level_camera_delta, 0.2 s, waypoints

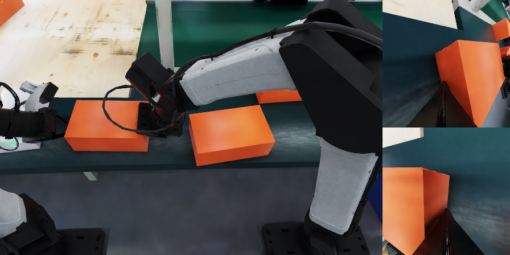R -91 527 348, -37 90 21, 93 36 8, 0. L -288 524 351, 58 72 38, 81 -55 -18, 0. Camera 552, 2 82 57, 100 -2 0

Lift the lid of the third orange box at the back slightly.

R515504500500499500500 L493503496498499498500
